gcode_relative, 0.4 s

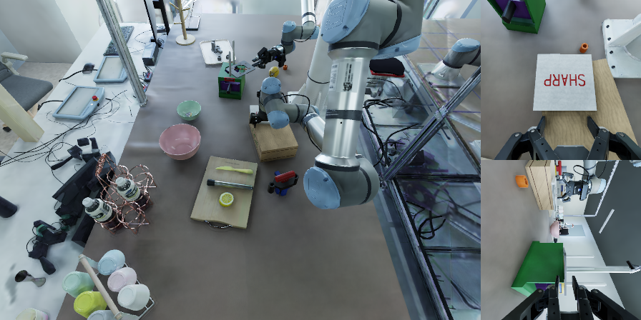R 334 -239 140, 76 64 0, 0 0 100, 29. L 289 244 94, 0 -22 -97, -100 -3 0, 88. Camera 397 1114 1000, 1 -59 -81, -100 -2 1

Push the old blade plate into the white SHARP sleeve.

T1 G91 G1 X17.5 Y16.1 Z-0.2 A0.0 B0.0 C0.0 S30.4
